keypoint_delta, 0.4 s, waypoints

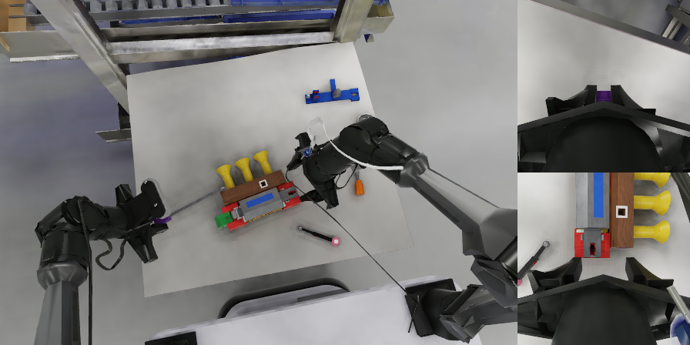R 94 701 178, -36 93 -9, -36 -5 93, 62. L -206 702 89, 33 94 12, -45 4 89, 16. Camera 750, 1 96 27, 100 -1 0

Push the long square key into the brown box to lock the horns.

R501508493501491487504504479 L486503500491506476474508503
